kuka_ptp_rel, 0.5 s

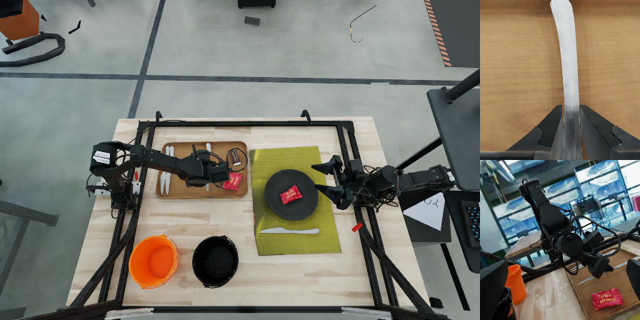R joints 11 1 2 7 19 20, 15 -224 236, 16 98 15, 92 -10 -37, 80. L joints 9 106 56 -33 -39 -79, 152 154 36, 64 -1 -77, -1 -100 1, 11. Camera -254 5 919, 44 1 -90, -1 -100 -2

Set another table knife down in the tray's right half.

L: PTP_REL {A1 -0.06, A2 1.52, A3 -1.06, A4 2.35, A5 -0.02, A6 -0.23}
L: GRIP(0.0)
